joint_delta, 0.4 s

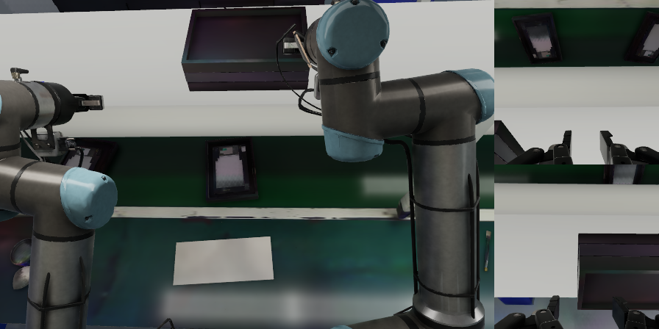R joints 102 -83 39 -94 -99 8, 559 -95 783, 76 0 -65, 0 100 1, 61. L joints 79 -105 66 -96 -82 -8, 480 381 716, 70 1 -71, 0 100 0, 35. Camera 2 3 1223, 53 6 -84, 3 -100 -5

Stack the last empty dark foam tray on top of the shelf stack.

done
